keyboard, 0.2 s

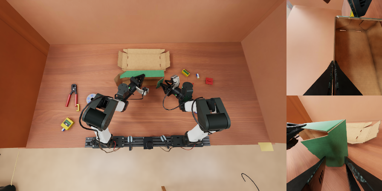R 139 803 341, -66 32 68, 75 29 59, 45. L -2 741 364, 65 6 76, 1 100 -8, 2. Camera 878, 0 95 30, 100 0 0

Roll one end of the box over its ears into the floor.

R> a11 r3 w4 i1 e5 l2 L> x2
